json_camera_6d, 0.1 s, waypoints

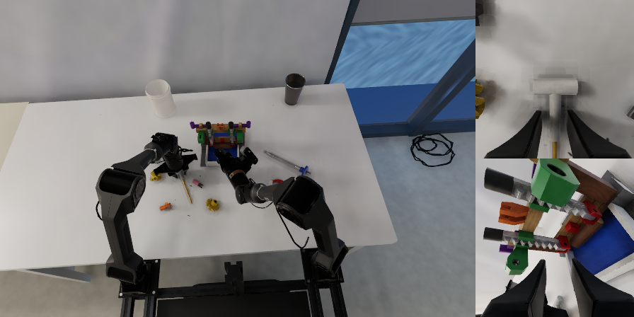R -54 -18 1013, -38 -57 72, 49 54 68, 27. L -228 57 1078, 2 49 87, 91 -36 18, 28. Camera 979, -3 -49 -87
{"right": {"position": [-0.054, -0.018, 1.013], "rotation": [0.783, -0.618, -0.077, 0.492, 0.538, 0.684], "gripper": 0.027}, "left": {"position": [-0.228, 0.057, 1.078], "rotation": [-0.406, -0.790, 0.459, 0.914, -0.363, 0.182], "gripper": 0.028}}

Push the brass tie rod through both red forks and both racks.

{"right": {"position": [-0.054, -0.019, 1.014], "rotation": [0.787, -0.612, -0.076, 0.487, 0.541, 0.686], "gripper": 0.027}, "left": {"position": [-0.228, 0.057, 1.079], "rotation": [-0.404, -0.790, 0.462, 0.914, -0.364, 0.176], "gripper": 0.024}}
